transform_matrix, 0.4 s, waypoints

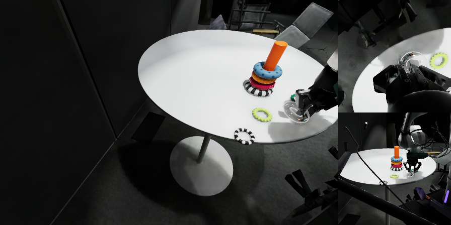R 412 -36 24, 0 1 -100, 52 85 0, 25. Camera 265 536 423, 62 -29 -73, -42 -91 1
matrix: -0.852 0.523 -0.004 0.412 0.523 0.852 0.008 -0.036 0.007 0.005 -1.000 0.024; gripper: 0.025

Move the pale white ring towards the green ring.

matrix: -0.852 0.523 0.002 0.416 0.523 0.852 0.002 -0.038 0.000 0.003 -1.000 0.015; gripper: 0.000
